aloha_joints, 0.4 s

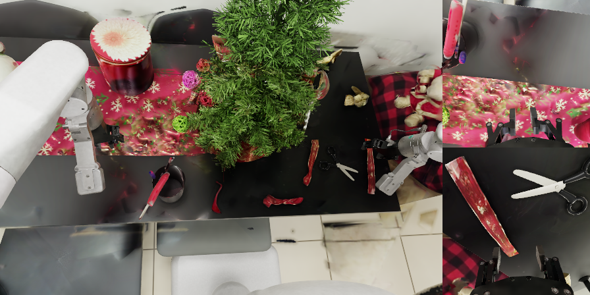R joints 57 72 -77 -89 -39 -34 49, 436 -407 61, 25 2 -97, 46 88 14, 51. L joints -116 61 127 -88 8 -58 -65, 412 373 197, 0 0 -100, -17 99 0, 21. Camera 152 200 861, 35 -14 -93, -6 -99 13
[-2.016, 1.066, 2.208, -1.534, 0.144, -1.006, -1.131, 0.30, 0.991, 1.259, -1.343, -1.554, -0.688, -0.598, 0.851, 0.73]

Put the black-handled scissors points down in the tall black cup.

[-2.016, 1.066, 2.208, -1.534, 0.144, -1.006, -1.131, 0.31, 0.952, 1.252, -1.296, -1.612, -0.302, -0.166, 0.988, 0.73]
